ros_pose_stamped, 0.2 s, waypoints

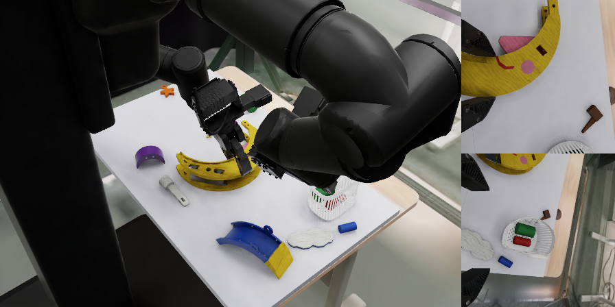R 243 -262 176, 55 15 -82, 26 -97 0, 107. L 232 -44 54, 28 -2 -96, -11 -99 -1, 63. Camera -320 -720 898, 45 58 -68, 79 -61 0
right_pose: {position: {x: 0.2430, y: -0.2625, z: 0.1757}, orientation: {x: -0.946, y: -0.125, z: -0.298, w: 0.040}}
right_gripper: {position: 0.1072}
left_pose: {position: {x: 0.2320, y: -0.0441, z: 0.0541}, orientation: {x: 0.988, y: -0.056, z: 0.140, w: 0.002}}
left_gripper: {position: 0.0629}

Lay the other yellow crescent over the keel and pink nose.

right_pose: {position: {x: 0.2432, y: -0.2624, z: 0.1759}, orientation: {x: -0.945, y: -0.125, z: -0.298, w: 0.040}}
right_gripper: {position: 0.1074}
left_pose: {position: {x: 0.2272, y: -0.0394, z: 0.0542}, orientation: {x: 0.989, y: -0.057, z: 0.139, w: 0.002}}
left_gripper: {position: 0.0222}
